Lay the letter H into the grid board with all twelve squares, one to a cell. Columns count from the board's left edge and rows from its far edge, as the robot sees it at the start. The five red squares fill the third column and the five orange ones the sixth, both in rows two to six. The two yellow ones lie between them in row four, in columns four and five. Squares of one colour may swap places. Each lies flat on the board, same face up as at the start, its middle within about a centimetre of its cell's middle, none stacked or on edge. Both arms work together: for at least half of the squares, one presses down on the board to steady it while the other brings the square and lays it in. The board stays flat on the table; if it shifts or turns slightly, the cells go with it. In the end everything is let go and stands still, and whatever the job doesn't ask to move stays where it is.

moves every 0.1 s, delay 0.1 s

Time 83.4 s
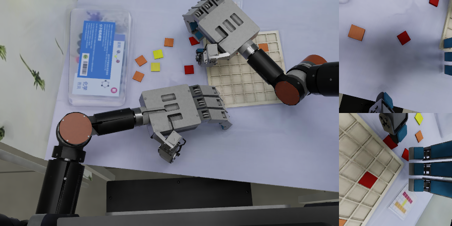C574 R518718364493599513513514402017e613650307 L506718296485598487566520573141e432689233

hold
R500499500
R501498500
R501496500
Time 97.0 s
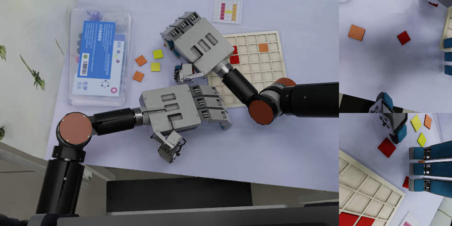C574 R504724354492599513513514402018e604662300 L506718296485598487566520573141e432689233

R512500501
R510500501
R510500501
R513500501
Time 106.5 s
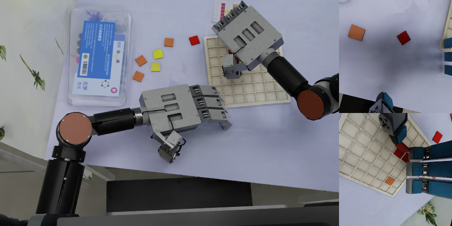C574 R542716351529595506504505400012e607618310 L506718296485598487566520573142e432689233

R502504497
hold
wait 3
R500505500
R500509500
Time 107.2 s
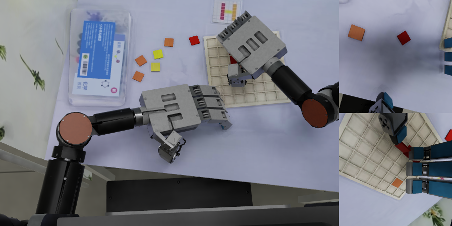C574 R544720349530595506504505400012e607621310 L506718296485598487566520573142e432689233

R500507500
R500504500
R500502499
hold
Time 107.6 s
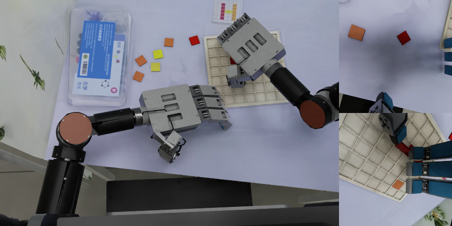C574 R545722349530595506504505400012e606623310 L506718296485598487566520573142e432689233

R500501500500500500522
R500500500500500500522
R500499500500500500509
R500499500
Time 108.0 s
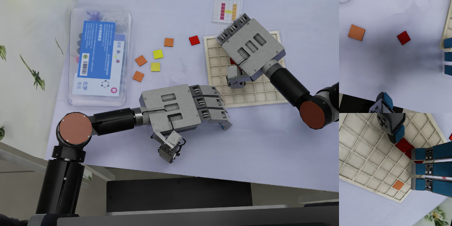C574 R544722349530595506504505400029e606623310 L506718296485598487566520573142e432689233

R500497500
R500495500
R500497506502497501488
R500499511505494502489
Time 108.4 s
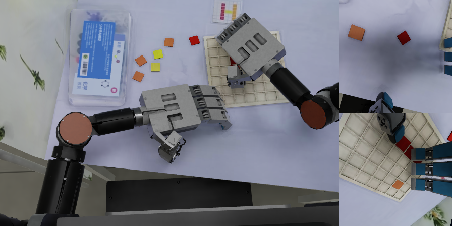C574 R544720350529595508507506400023e607623310 L506718296485598487566520573142e432689233

R502500511506493502500
R501501511505493502500
R501504508503496501500
R501507504
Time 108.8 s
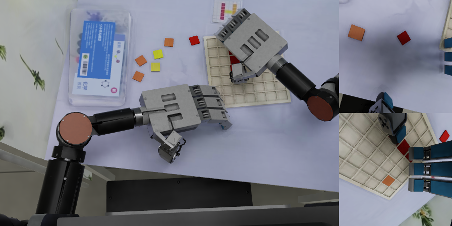C574 R544721354525595517515513402017e609625310 L506718296485598487566520573142e432689233

R502505501
R503502500
R503501500
R504501500
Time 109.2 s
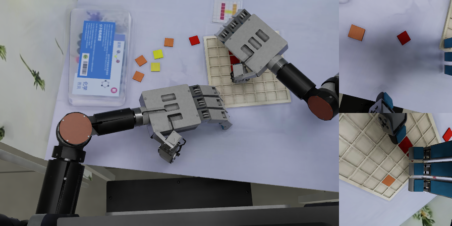C574 R545722355525595518516514402017e609626310 L506718296485598487566520573142e432689233

R502498500
R500496500
R497492499
R495489497
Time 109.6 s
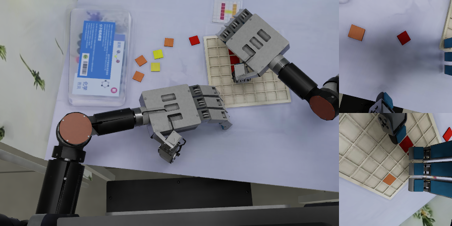C574 R545721354525595517516514402017e609625310 L506718296485598487566520573142e432689233

R494489496
R493489495
R493488495
R495491497
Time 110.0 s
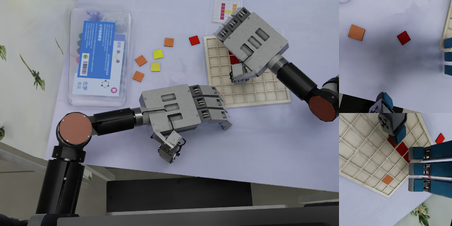C574 R543716352525595517516514402017e609622310 L506718296485598487566520573142e432689233

R498497500
hold
hold
hold
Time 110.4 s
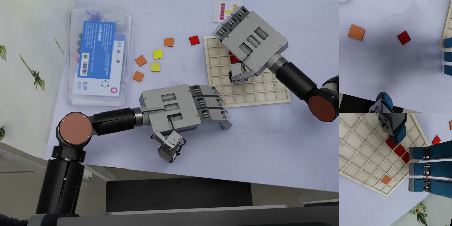C574 R542715352525595518515514402017e608620310 L506718296485598487566520573142e432690233

hold
L500501500e499500500
L500502500e498501501
L500502500e498501500
Le500500500
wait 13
R494499501e498501500
R479497503501499503500e496508500
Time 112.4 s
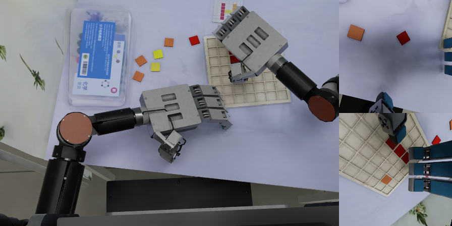C574 R541715352525595518516514402017e608621310 L506718296485598487566520573141e431690233

R462495507501498508500e494517500
R452493511501498510500e491524499
R449491516502499511500e489529498
R452492521502501511500e488534496
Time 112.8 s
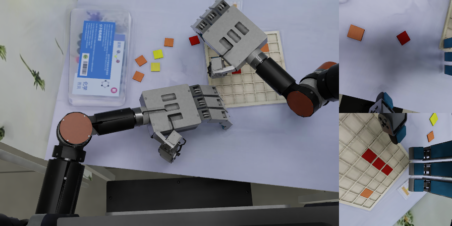C574 R524712356513597520516518403018e605629309 L506718296485598487566520573141e431690233

R462495526501505510500e489536494
R477501531500508509500e489536492
R492510531498509506500e490533490
R504517528497510503500e492530490
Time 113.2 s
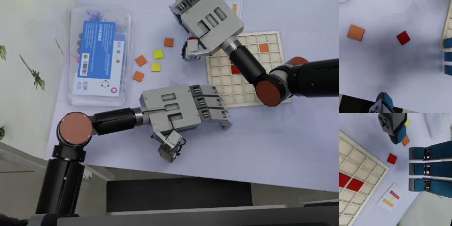C574 R510712369501598519504519402018e600645306 L506718296485598487566520573141e431690233

R511521522496510502500e493526490
R512521515496508501500e495519492
R508514507497505501500e497511495
R503505502e499504498
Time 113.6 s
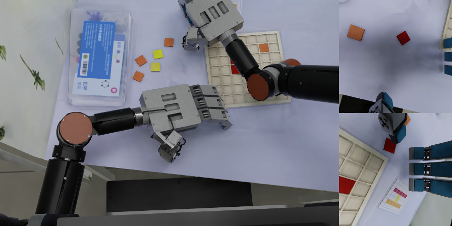C574 R513720376501599514493514401018e598653303 L506718296485598487566520573141e431690233

hold
hold
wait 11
R504504502
R507508505
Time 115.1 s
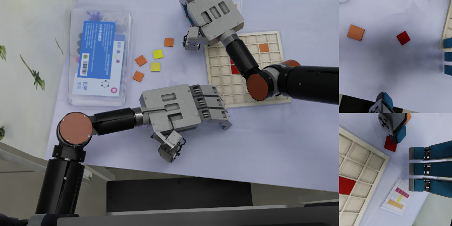C574 R514721377501599514492514401018e597654302 L506718296485598487566520573141e431690233

R506507504
R503506502
R501506501
R500503500
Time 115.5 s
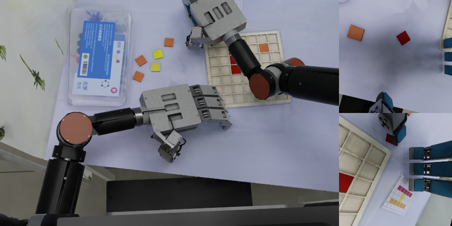C574 R516724378501599514492514401018e597656301 L506718296485598487566520573141e431690233

hold
R501501495
R503501490500501499500
R505500489500504500500
